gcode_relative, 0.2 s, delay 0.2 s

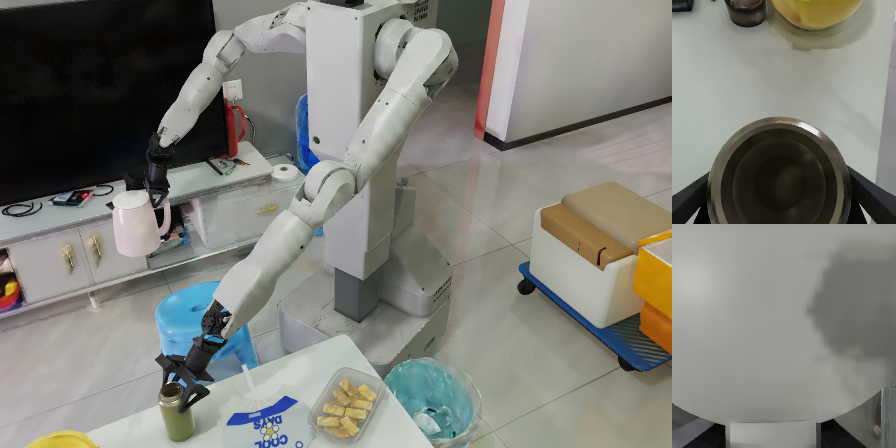R 372 -581 205, 25 -14 -96, -47 -88 1, 32. L 831 55 121, 70 -10 -71, -14 -99 1, 71. Base. Camera 1336 932 1270, -65 -50 -56, -61 79 0

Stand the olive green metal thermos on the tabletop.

T1 G91 G1 X5.7 Y-0.6 Z6.6 A-0.1 B-0.8 C-0.1 S0.0
T2 G91 G1 X0.1 Y-0.2 Z0.4 A0.0 B0.0 C0.0 S30.2
